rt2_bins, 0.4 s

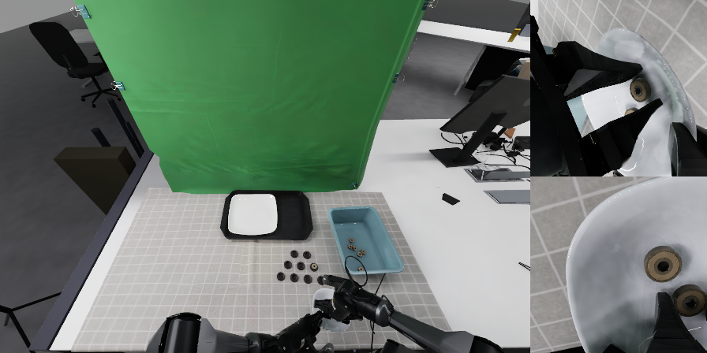R 126 -181 72, -1 -1 -100, -26 -97 1, 29. L 106 -124 84, 40 -63 -66, -37 55 -75, 3. Camera -48 33 923, 69 1 -72, 0 -100 -2

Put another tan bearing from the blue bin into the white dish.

0 129 127 139 130 128 128 182 128 128 128 128 128 128 255
